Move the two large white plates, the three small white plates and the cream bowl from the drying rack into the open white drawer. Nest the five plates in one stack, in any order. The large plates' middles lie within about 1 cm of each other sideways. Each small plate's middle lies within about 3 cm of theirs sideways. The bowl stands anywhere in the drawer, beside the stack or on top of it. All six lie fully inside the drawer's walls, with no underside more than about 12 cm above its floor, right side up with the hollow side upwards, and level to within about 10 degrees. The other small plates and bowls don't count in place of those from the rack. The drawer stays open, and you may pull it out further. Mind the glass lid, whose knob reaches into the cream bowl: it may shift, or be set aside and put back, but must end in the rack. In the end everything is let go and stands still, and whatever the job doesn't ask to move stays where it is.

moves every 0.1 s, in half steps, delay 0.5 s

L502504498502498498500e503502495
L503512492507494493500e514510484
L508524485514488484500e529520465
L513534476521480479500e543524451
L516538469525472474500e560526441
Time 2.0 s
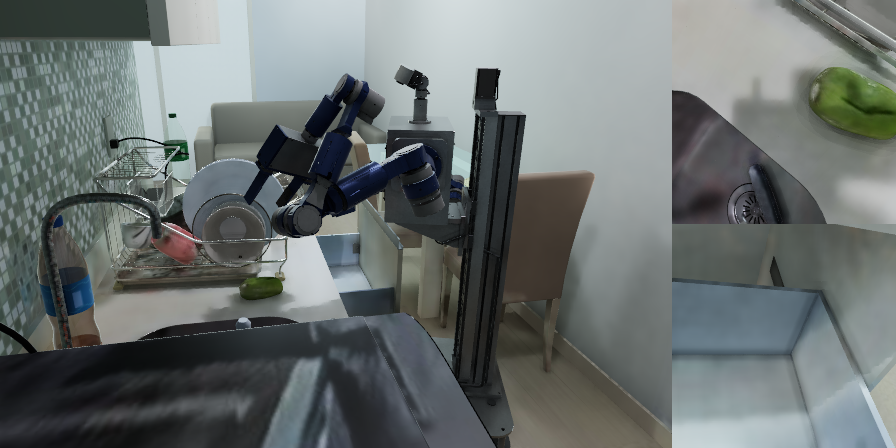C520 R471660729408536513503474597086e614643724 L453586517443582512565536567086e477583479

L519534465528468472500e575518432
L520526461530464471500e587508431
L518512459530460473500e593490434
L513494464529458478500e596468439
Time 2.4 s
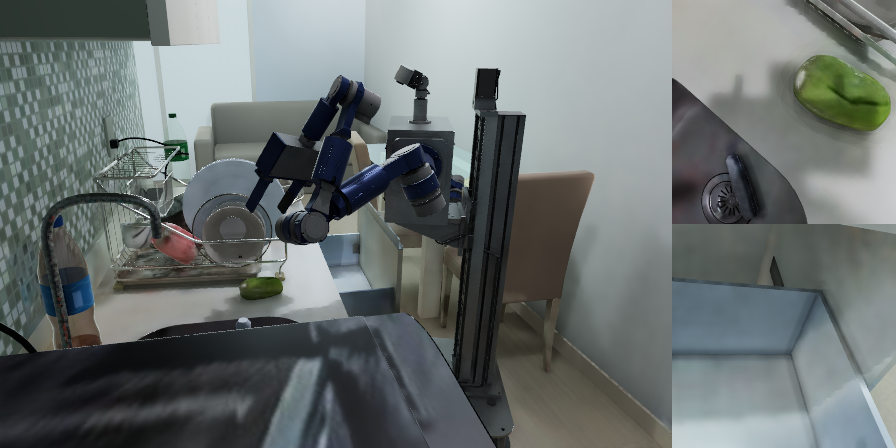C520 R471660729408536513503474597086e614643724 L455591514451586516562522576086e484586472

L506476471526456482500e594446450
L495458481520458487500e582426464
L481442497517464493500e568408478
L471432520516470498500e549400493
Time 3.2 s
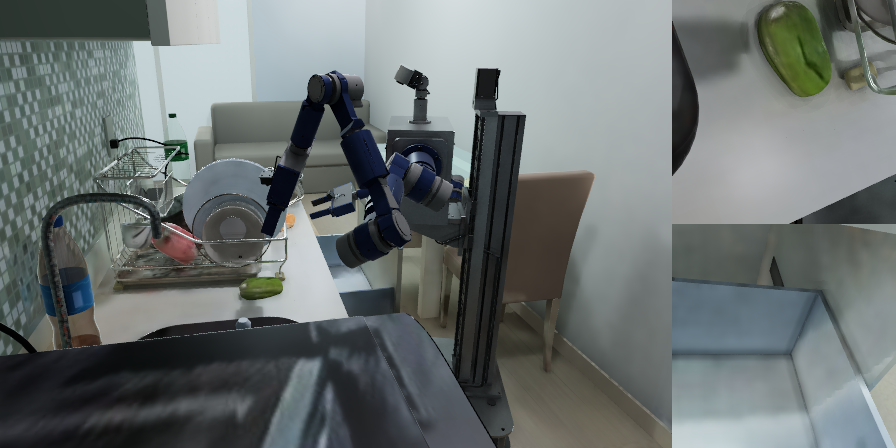C520 R471660729408536513503474597086e614643724 L458587503465588531510471595086e517573451

L466458612510504499500e464428546
L474470611510506499500e462446544
L482480598510506497500e463460540
L488488572508506497500e472472530
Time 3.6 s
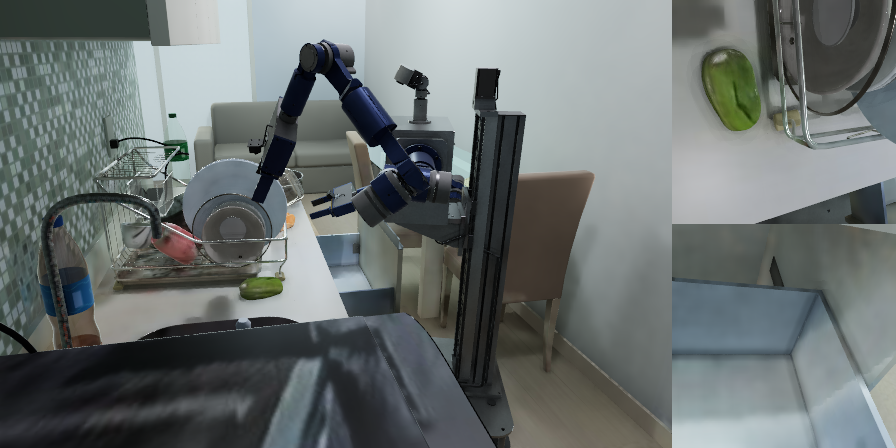C520 R471660729408536513503474597086e614643724 L450571517461585536498460592086e520552455

L492494542e483486519
L496498515e493494507
hold
hold
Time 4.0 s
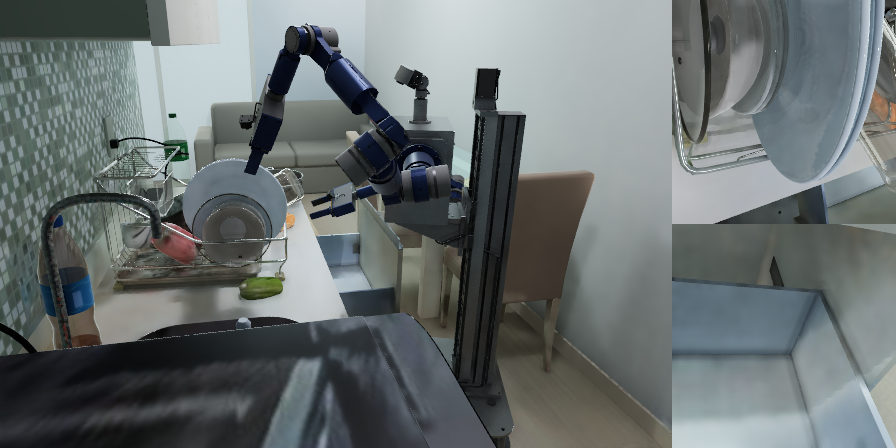C520 R471660729408536513503474597086e614643724 L444564541464582545501452588086e514540463

hold
hold
L492508503502502500461
L487518508502504500461
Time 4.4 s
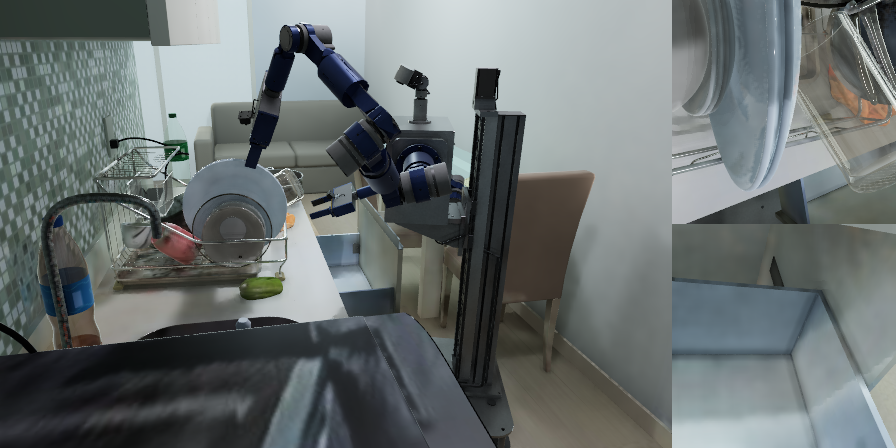C520 R471660729408536513503474597086e614643724 L444563546465581546502451587086e510537466

L482536517502504500486
L475546524502504500500
L477546524
L481542523
L488530518
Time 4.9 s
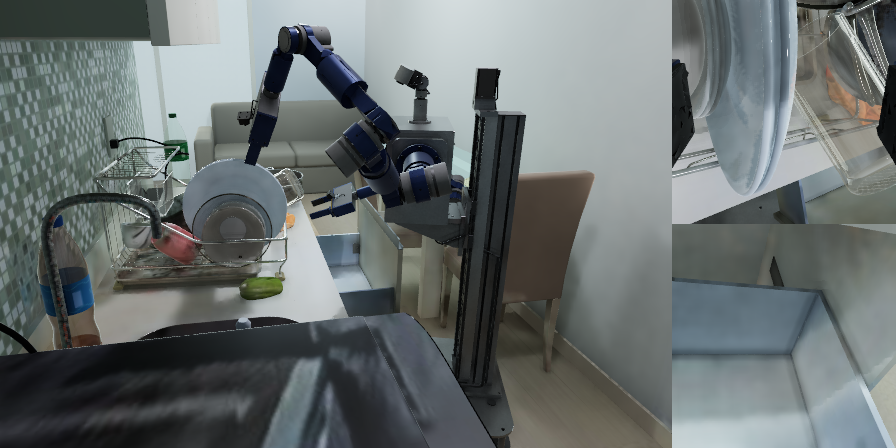C520 R471660729408536513503474597086e614643724 L442564548466581548502450586047e509538466

L494518511
L497508505500500500460
L498502500500500500460
L498500498500500500477
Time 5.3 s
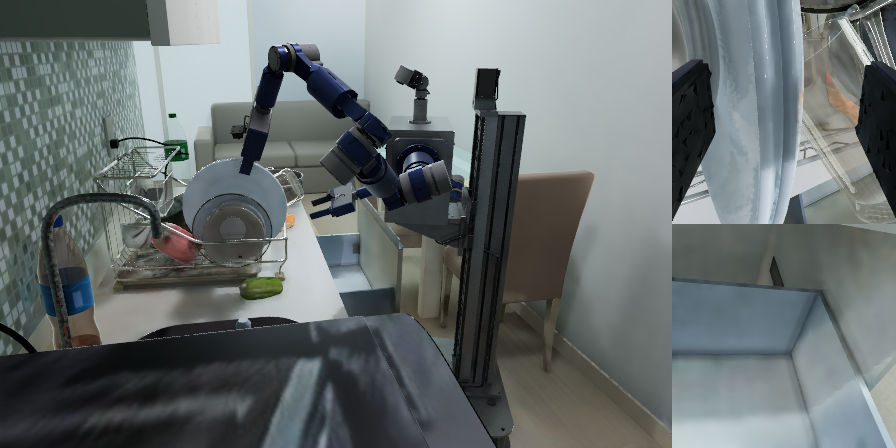C520 R471660729408536513503474597086e614643724 L438574553467580550504449586047e507540466

L498500500500502502491
L500500502500502502492
L498498500500500500492
hold
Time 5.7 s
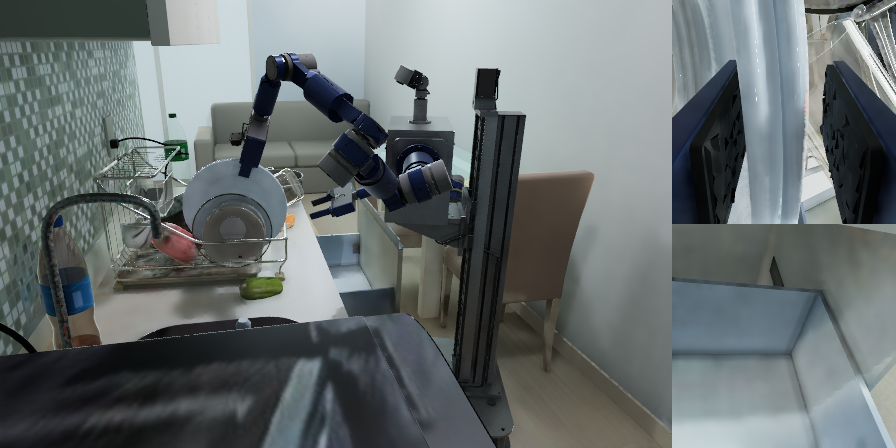C520 R471660729408536513503474597086e614643724 L437577554467581549503449586010e505541466

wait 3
R503504490500494498500 L500494502
R505506477502488498500 L500488502
R511514454503478493500 L500476502
R517520435503468490500 L500466502
R520524418502460488495 L501452506
R523524408504456485495e468466596 L500442512
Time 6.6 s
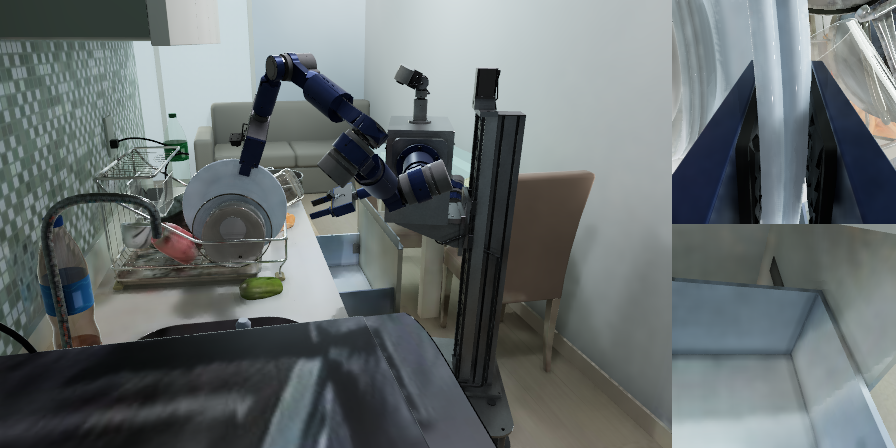C520 R471660728408536511501474597086e614642727 L437577554467581549504449586009e505540467

R523520412506456483500e452472588 L501434522
R524516418504460483500 L502434526
R521510424504462485495 L510428529498502502492
R520504428504464485495 L517424532
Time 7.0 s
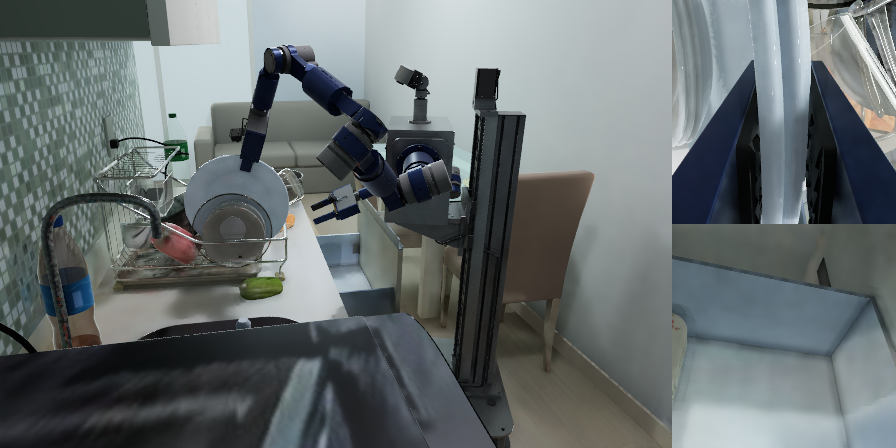C520 R474664715410542491478473594083e612637741 L438571554469582548502450586009e505536470

R519496439504466485500 L533428532499512506492
R518490445504468487500 L546436526497520510492
R515484451503470490495 L561450519494530513492
R516480455501470490495 L571462514492540515492
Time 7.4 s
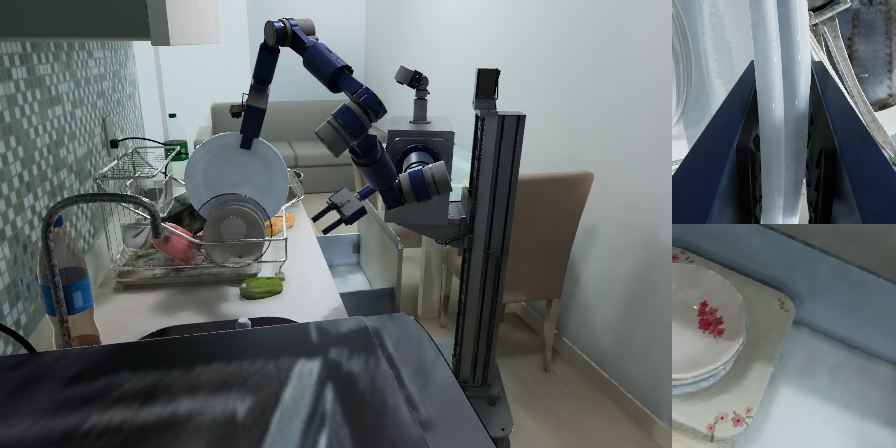C520 R479668696423554466447475581078e600632758 L439557559469582548503450586009e506528476

R515474461501472492500 L575470513492544515492
R513466466501472494500 L577474513490546518492
R514458472499472496495 L576476511490546518492
R515452476498472498495 L578476511492546517492e490504503
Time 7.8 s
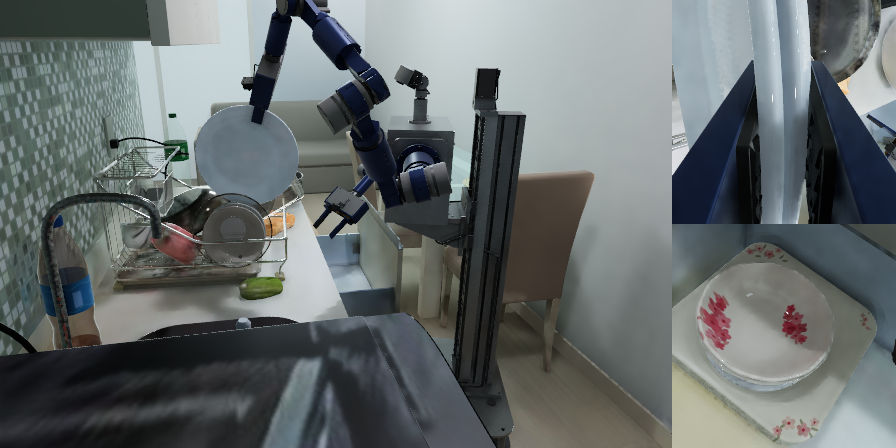C520 R483666683439562450426480565074e584628768 L449544565471582550519454586009e508522482

R515442480498470502500 L577476513492546517492e487504506
R515432482499468504500 L575478513490548518492
R516420487499468506494 L567488531490548518492
R517412493499470510494 L559498546490548518492
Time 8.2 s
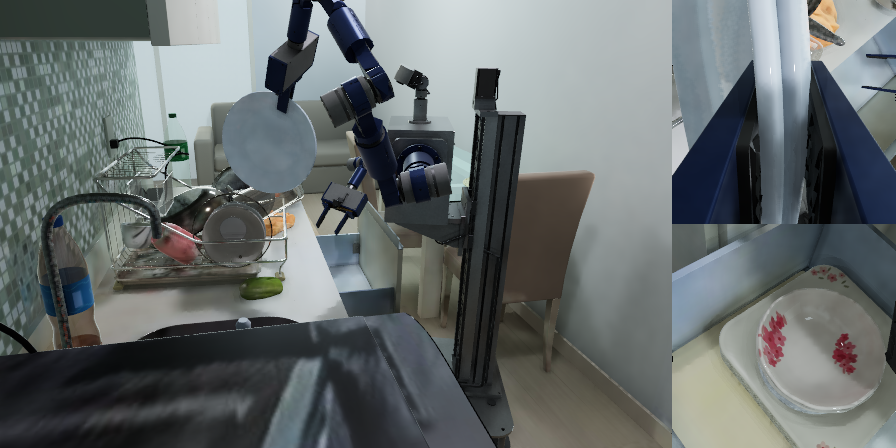C520 R487659675455565438413484547069e571625773 L466538567480582553553463577009e509521482

R516402500502472512500 L547514570490546518492e462492546
R517396504502474514500 L536528592492546517492e450494562
R517390506506478513494 L528536605492548517492
R517386508510482513494 L524538612490548518492
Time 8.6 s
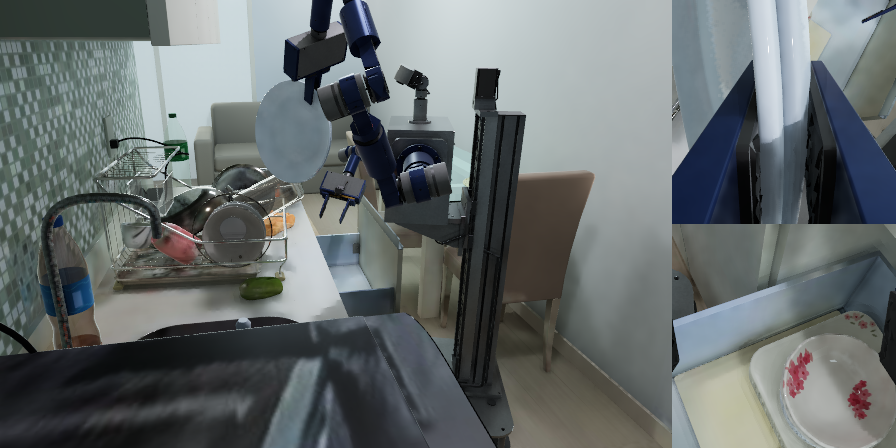C520 R491645671470563428405482524064e560619776 L482534571489584553581476554009e506520486

R516378510514486512500 L523544614490546516492
R518376512518490510500 L522546612492544515492e461500603
R518376512525498504494 L518556607492538515492e462508599
R520376511530504498494 L513566605494532513492
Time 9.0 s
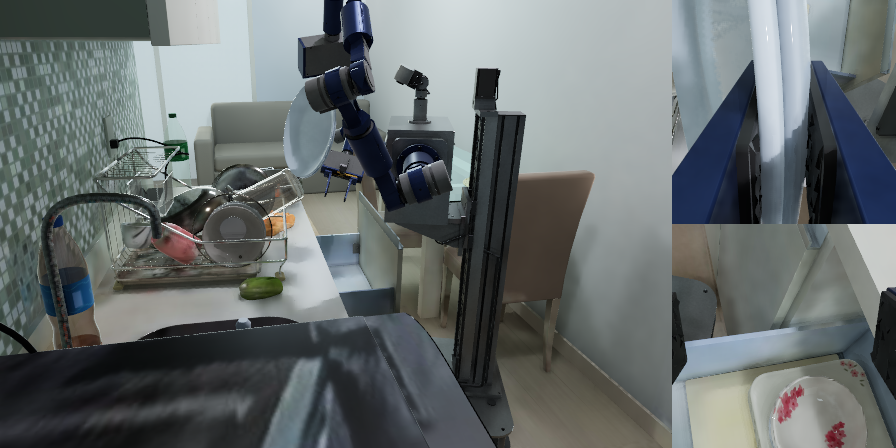C520 R495623672478563425404473505058e548608778 L491539589497587550597490522009e500517498

R521380507531510491500 L511574600495526509492
R521388505534516485500 L506580598497524507492
R519408503530516485500 L504584596497522508492
R516428500526516484500 L506584596495520509492
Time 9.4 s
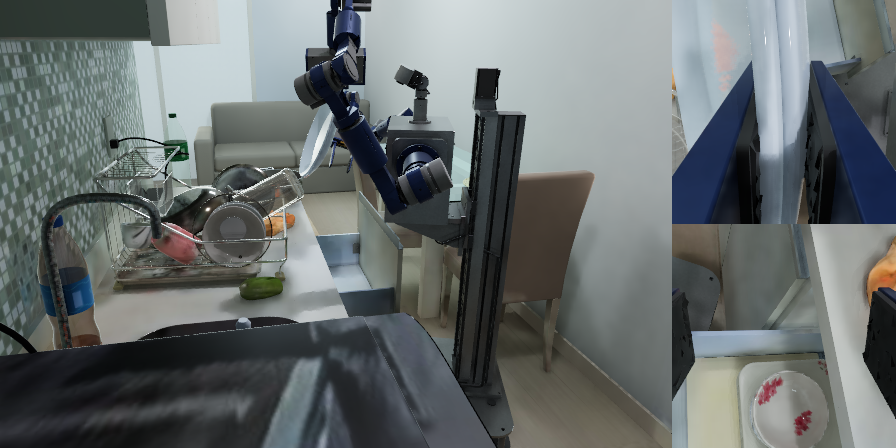C520 R499597674480572433405470496053e529589774 L496550613502590544599502490009e493516518

R510454501518512487500 L506572584497518507492
R508472499511506492495 L505562574499516506492
R504488499506504497500 L501542550499510504492
L501526532498506502492
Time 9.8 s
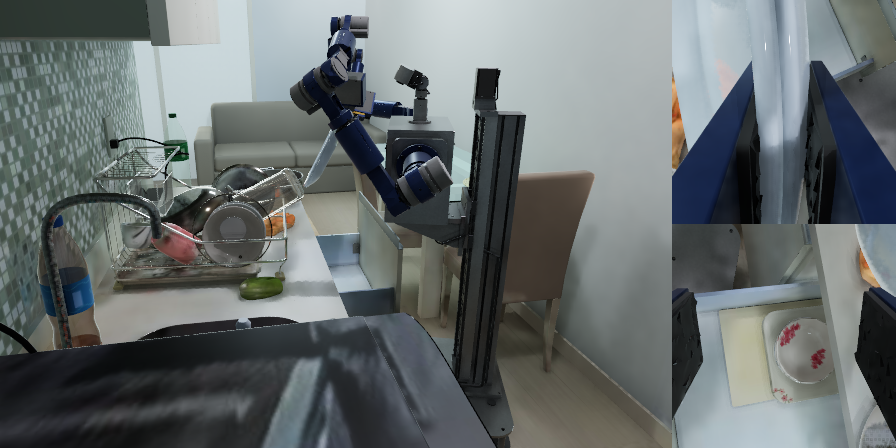C520 R503574676483587453402481501052e512560760 L498568634505592540596508472009e489520536

L500512516
L499502504
L498496502
L498496502
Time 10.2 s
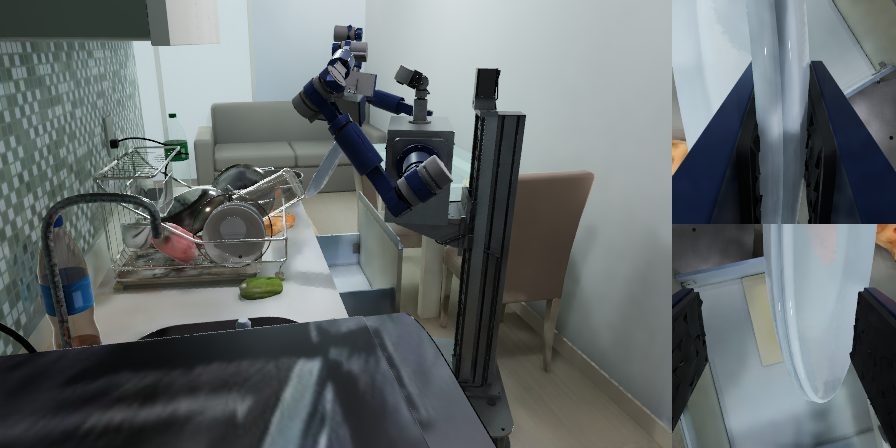C520 R505567676487592463401488506047e509548751 L499581649506593537592510461009e489524550

hold
hold
hold
R497506496e505500505
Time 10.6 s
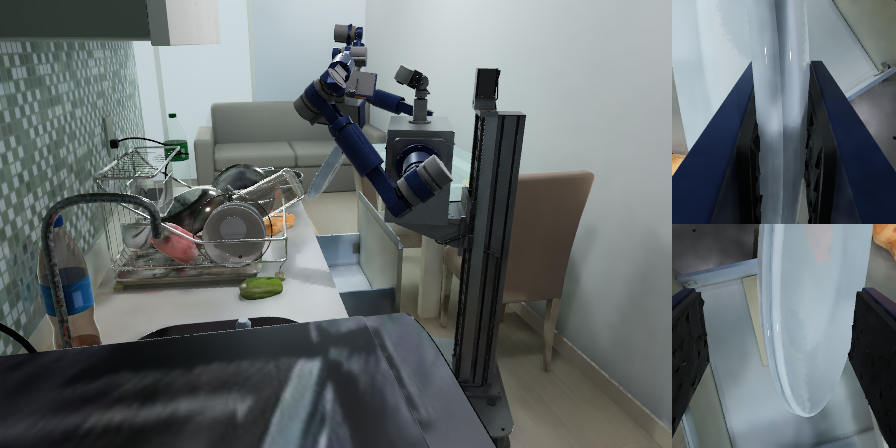C520 R505567676487592463401488506047e510547752 L499583650506593537591510460009e489526554

R496526484e519494517
R495548477502500502500e535488531
R493564477e546484540
R493568483e549486541
R495562491498502500500e544490536
R497540494e530496524
R500514498e511498508
hold
